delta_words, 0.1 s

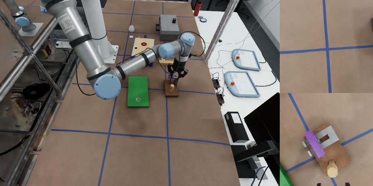R 254 784 695, -1 100 -1, 87 0 -50, 42. L 215 738 1932, 12 99 -3, -15 -1 -99, 88. Camera 986, 1 82 58, 100 -1 0

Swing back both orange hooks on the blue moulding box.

R left 32 down 21 away 53 tipnear 1 ccw 4 close 1
